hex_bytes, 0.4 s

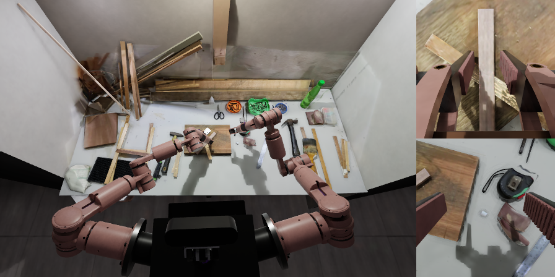R 167 1042 560, -10 92 38, 97 0 25, 80. L -9 1127 543, 25 91 32, 77 1 -64, 31. Camera 1175, -1 90 44, 100 1 0

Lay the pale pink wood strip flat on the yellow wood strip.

8008008008008008000008488047567FE7FD808002
